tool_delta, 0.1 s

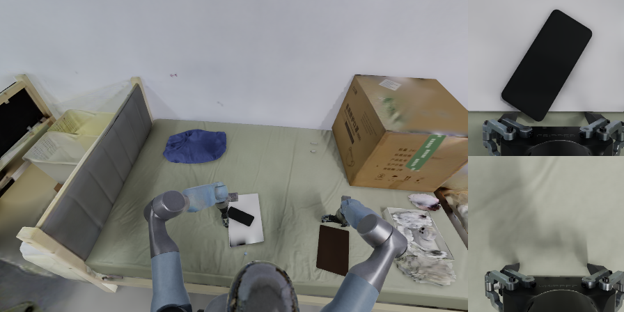R 590 1233 604, 5 98 21, 97 0 -23, 103. L -14 1233 629, 14 99 1, 8 0 -100, 103. Camera 1233, 2 74 68, 100 -2 0

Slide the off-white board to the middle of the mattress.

R500500500500500500500 L507501502500500500500
